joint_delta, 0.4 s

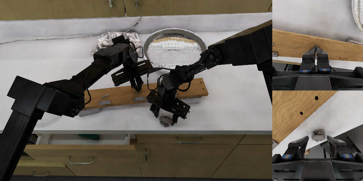R joints 22 45 14 1 32 58, 380 -138 21, -1 1 -100, -63 -78 0, 61. L joints -32 66 -48 -6 64 -41, 502 -53 75, 6 -16 -98, 19 -97 17, 3. Camera -6 -18 715, 61 -3 -79, -13 -99 -6

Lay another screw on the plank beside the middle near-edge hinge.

R500500501500500500501 L494499497502498503497
